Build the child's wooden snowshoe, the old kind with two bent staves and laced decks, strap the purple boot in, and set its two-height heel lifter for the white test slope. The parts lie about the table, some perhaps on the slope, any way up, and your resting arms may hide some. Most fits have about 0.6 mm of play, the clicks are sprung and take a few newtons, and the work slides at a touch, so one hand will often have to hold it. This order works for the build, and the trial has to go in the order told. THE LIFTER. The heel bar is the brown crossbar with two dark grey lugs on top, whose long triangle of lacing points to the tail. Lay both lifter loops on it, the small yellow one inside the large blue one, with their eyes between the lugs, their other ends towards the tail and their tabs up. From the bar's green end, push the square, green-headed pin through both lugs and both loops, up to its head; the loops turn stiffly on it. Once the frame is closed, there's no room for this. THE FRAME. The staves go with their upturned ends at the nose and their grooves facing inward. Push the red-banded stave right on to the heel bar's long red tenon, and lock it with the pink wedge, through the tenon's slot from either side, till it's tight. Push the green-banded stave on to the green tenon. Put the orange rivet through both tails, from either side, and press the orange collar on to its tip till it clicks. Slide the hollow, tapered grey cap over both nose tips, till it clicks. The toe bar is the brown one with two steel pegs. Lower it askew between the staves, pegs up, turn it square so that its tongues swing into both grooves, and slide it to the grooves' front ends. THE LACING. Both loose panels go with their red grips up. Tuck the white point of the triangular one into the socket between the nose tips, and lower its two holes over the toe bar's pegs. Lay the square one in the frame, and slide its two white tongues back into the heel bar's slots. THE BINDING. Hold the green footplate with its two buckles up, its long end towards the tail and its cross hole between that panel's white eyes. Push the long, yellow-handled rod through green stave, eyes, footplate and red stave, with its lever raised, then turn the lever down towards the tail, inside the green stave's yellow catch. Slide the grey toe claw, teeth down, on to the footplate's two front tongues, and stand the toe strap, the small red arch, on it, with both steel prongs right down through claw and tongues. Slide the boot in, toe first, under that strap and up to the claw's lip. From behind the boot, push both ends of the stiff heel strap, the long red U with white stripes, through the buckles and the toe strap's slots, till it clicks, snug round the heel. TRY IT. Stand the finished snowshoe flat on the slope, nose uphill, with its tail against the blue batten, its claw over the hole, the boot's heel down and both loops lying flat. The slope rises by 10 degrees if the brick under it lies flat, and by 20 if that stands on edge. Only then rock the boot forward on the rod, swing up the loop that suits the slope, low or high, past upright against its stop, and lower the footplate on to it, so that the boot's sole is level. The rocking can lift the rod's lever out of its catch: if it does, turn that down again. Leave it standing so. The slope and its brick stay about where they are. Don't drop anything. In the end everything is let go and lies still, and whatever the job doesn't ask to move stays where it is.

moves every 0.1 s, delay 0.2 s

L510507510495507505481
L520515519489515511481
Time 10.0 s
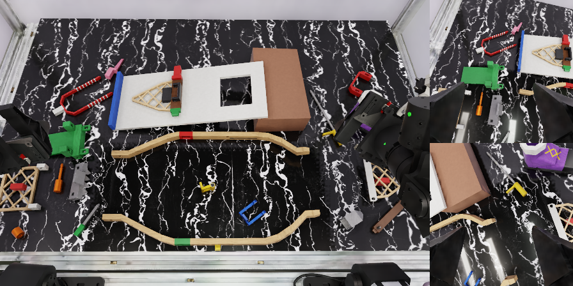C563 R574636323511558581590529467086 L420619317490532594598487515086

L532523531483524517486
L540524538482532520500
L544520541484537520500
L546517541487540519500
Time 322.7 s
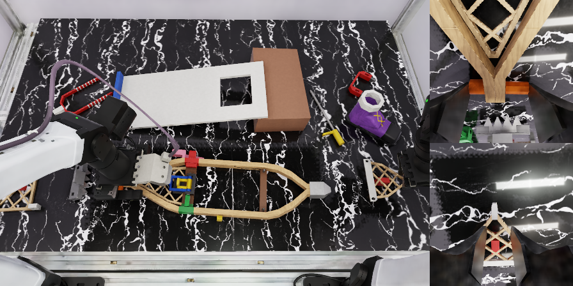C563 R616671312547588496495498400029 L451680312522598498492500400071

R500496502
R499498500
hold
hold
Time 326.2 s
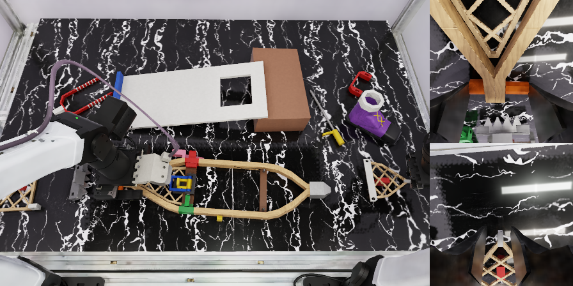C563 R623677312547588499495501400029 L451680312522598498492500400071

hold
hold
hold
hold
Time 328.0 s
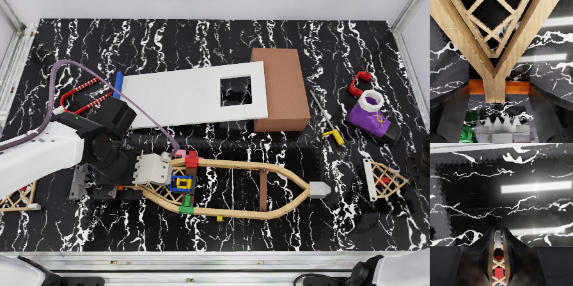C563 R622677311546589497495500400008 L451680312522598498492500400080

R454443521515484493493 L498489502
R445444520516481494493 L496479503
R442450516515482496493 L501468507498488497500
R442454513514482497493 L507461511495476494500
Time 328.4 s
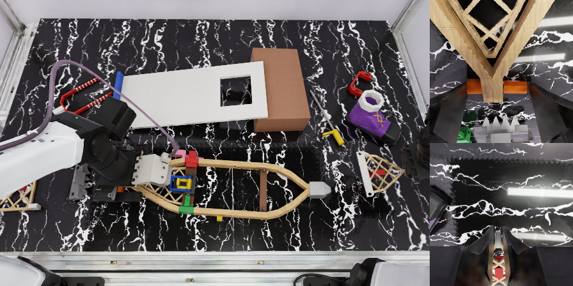C563 R610661317550585517512513402008 L450679311522597497492499400076

R442455513514483498493 L514464512490464491500
R443451515515483499493 L518469509486456490500
R445445518517484500493 L520475506481452489500
R445440521519484501493 L522479505478450489500
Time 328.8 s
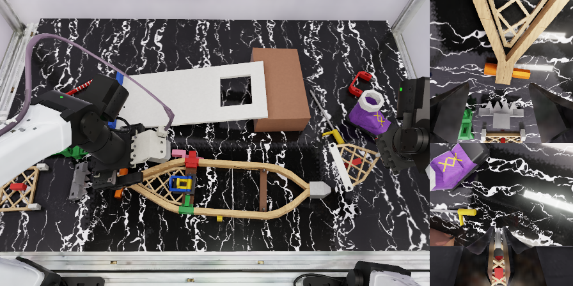C563 R590649321544580540535526410008 L454666316530595502516497401075

R444440521520484502493 L523479506476450488500
R443442520520483504493 L525477507476450487500
R439450522520482506493 L526475509474450487500
R435455524521480508493 L526474510473451487500
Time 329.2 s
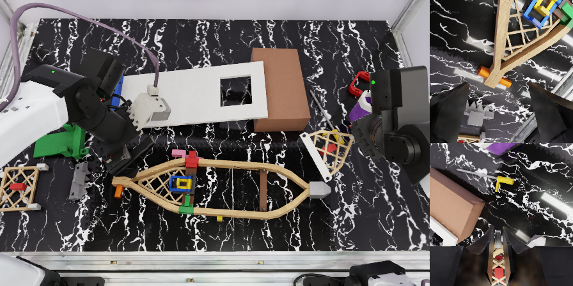C563 R571635326531573561552540425009 L460658319541591501556476421075

R427464528524478510493 L527474512471452487500
R421469531526476513493 L527474512470453486500
R417475532526474514493 L527474512469454486500
R415483531525472513493 L527473513468454486500
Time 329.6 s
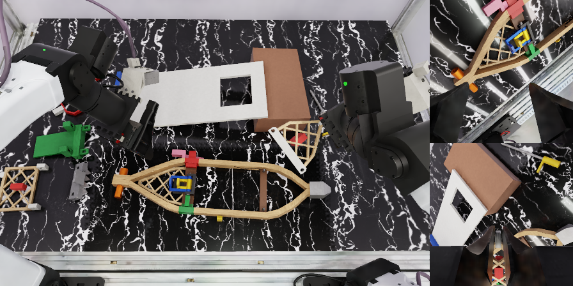C563 R552627331512562577564555446009 L467650322551586501579453460075

R413484531526471513493 L528472515467455486500
R409481531527470513493 L528471516466456486500
R411477528528470514493 L528471518464458485500
R413471526529471514493 L528471519463459485500
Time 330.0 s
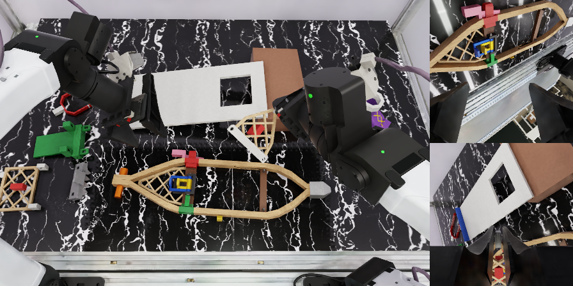C563 R529629338486549586569567473009 L474641325561579502579439509075

R426469521527475514493 L528471520463460485500
R438469516525479513493 L527471521463462486500
R458470508519485510493 L524474521468467487500
R473472503515490508493 L522476521472472488500
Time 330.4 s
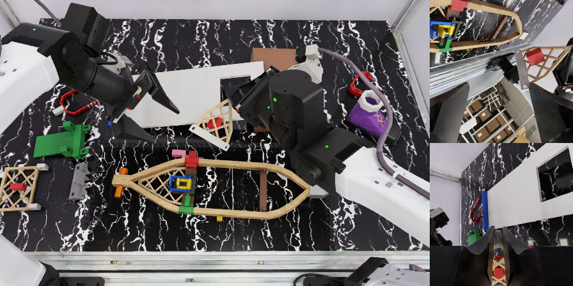C563 R509629345462532587566575501008 L481634327570571500558443557075

R483476499511493506493 L516484517482481491500
R487481499508495505493 L511490514490489494500
R489486498506495504493 L507494512496494496500
R490489498505495503493 L505497510499497498500
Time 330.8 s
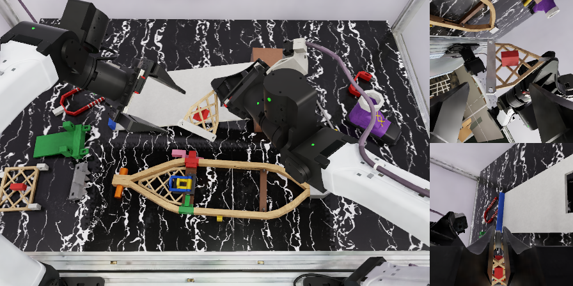C563 R505625347457522588562578511008 L485629331575566501539455580075

R491491498504496502493 L505498509
R493495498503497502493 L504498509
R496498499 L504499508
L503501505
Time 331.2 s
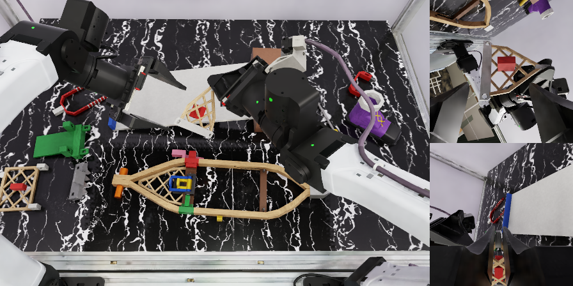C563 R503622346454518587560578516008 L485628331576565502536456582075

R501502501 L502502502
R501502501
R501502501
R501502500
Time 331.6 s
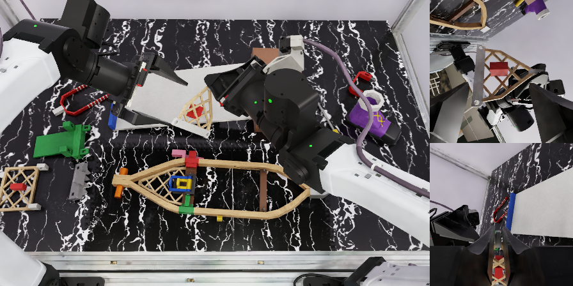C563 R502621346452516586559579518008 L486628333576565503535455582075

R502501500
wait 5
L506505498
L512508497498500500500
L514511497
L513514498497499501500
L509517500497498501500
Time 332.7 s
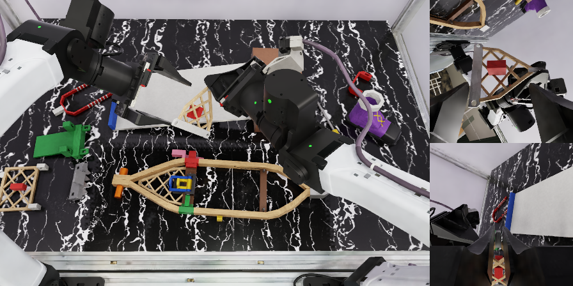C563 R502622346452517586559579517008 L489627332577564502536454581075

L507517502497498502500
L507516501498498502500
L505514501498498502500
R500497500 L505515500498498502500
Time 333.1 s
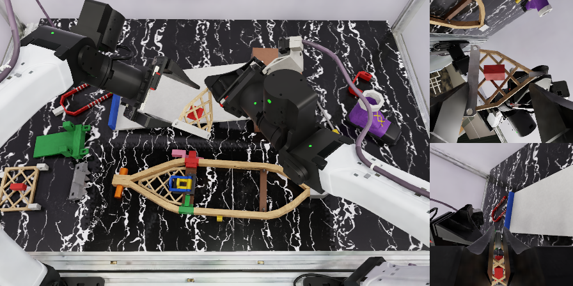C563 R502622346452518586560579517008 L492629333577563502536454581075

R500497500 L506515499498498502500
R500497500 L506516498497499502500
R500497501 L504514498497499503500
R500496501 L502512498497499503500
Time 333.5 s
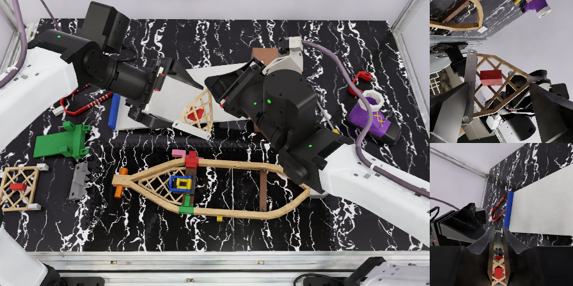C563 R502623345452518586560578517008 L494631333577563503535453581075

R500496501 L501511497497499502500
R499496501 L501510497498499502500
R499496501 L501510497498499502500
R499496501 L500510497498500503500
